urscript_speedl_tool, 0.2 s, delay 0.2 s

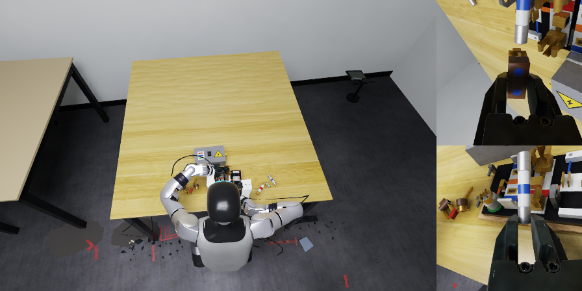R 53 1114 439, -48 48 74, 86 42 28, 12. L 29 1062 521, 69 64 35, -72 64 25, 19. Camera 1181, -1 85 53, 100 1 0

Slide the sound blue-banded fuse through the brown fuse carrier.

speedl(in_tool([0.000, 0.000, 0.003, 0.01, 0.00, 0.01]), a=5) # right
rq_move(255) # right
speedl(in_tool([0.000, 0.000, 0.000, 0.00, 0.00, 0.00]), a=5) # left
rq_move(236) # left
